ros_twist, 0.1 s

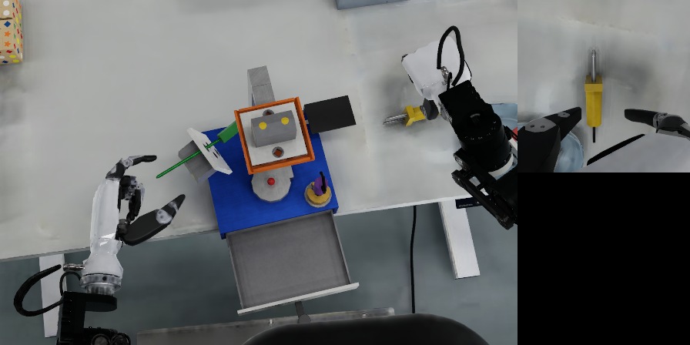R 540 -237 89, 4 6 -100, 97 23 5, 39, tips -15 115 193, -15 180 201, -26 128 150, -48 134 144, -69 139 137. L 401 156 149, 54 -83 10, 84 55 0, 65, tips 57 113 194, 59 198 201, 60 136 146, 80 139 136, 101 145 128. Camera 95 35 1181, 29 -1 -96, -5 -100 0

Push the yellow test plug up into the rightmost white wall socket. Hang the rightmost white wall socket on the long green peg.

right_twist: {linear: {x: 0.003, y: -0.106, z: -0.098}, angular: {x: -0.52, y: -0.02, z: 0.02}}
right_gripper: {position: 0.045}
right_thumb: {thumb_x: 0.000, thumb_y: 0.000, thumb_z: 0.000}
right_index: {index_x: 0.000, index_y: 0.000, index_z: 0.000}
right_middle: {middle_x: 0.000, middle_y: 0.000, middle_z: 0.000}
right_ring: {ring_x: 0.000, ring_y: 0.000, ring_z: 0.000}
right_little: {little_x: 0.000, little_y: 0.000, little_z: 0.000}
left_twist: {linear: {x: 0.000, y: 0.000, z: 0.000}, angular: {x: 0.00, y: 0.00, z: 0.00}}
left_gripper: {position: 0.069}
left_thumb: {thumb_x: 0.000, thumb_y: 0.000, thumb_z: 0.000}
left_index: {index_x: 0.000, index_y: 0.000, index_z: 0.000}
left_middle: {middle_x: 0.000, middle_y: 0.000, middle_z: 0.000}
left_ring: {ring_x: 0.000, ring_y: 0.000, ring_z: 0.000}
left_little: {little_x: 0.000, little_y: 0.000, little_z: 0.000}
